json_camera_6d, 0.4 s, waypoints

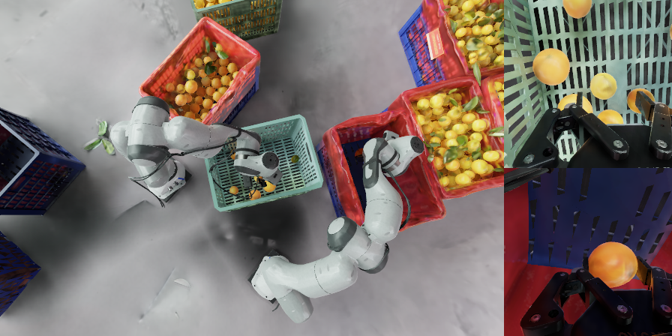R 572 -69 1275, -19 6 98, -86 47 -19, 63. L 35 40 1270, -11 20 97, -17 -97 18, 73. Camera 1350, 0 -18 -98
{"right": {"position": [0.572, -0.069, 1.275], "rotation": [0.471, 0.882, 0.033, -0.862, 0.468, -0.193], "gripper": 0.063}, "left": {"position": [0.035, 0.040, 1.270], "rotation": [-0.979, 0.149, -0.139, -0.172, -0.969, 0.177], "gripper": 0.073}}

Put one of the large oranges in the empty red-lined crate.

{"right": {"position": [0.577, -0.068, 1.287], "rotation": [0.479, 0.877, 0.036, -0.859, 0.477, -0.187], "gripper": 0.024}, "left": {"position": [0.037, 0.043, 1.281], "rotation": [-0.979, 0.150, -0.137, -0.173, -0.969, 0.175], "gripper": 0.074}}
